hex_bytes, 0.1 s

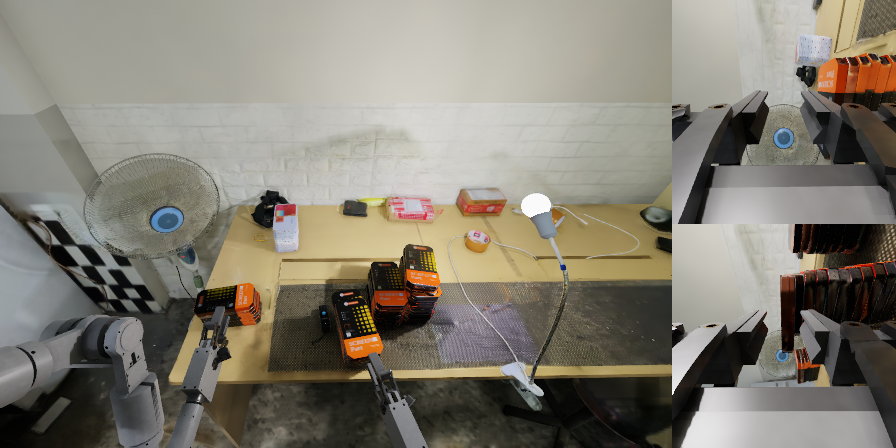R 95 747 326, -31 5 95, -2 100 -6, 33. L -320 732 450, 0 -2 100, 3 100 2, 33. Base. Camera 920, 0 65 76, 100 0 0

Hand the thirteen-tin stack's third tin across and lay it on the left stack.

8008258147ED8027FE8AD8237EE7FA7FD8257FE8BD800800800
